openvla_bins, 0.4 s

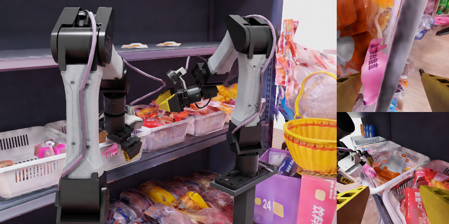R -25 -28 1099, -96 27 -10, -17 -23 96, 79. L -155 111 955, -8 84 54, 83 35 -43, 94. Camera 412, 0 -97 -25

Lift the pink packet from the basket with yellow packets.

128 128 128 128 128 128 216 128 128 127 128 128 128 255
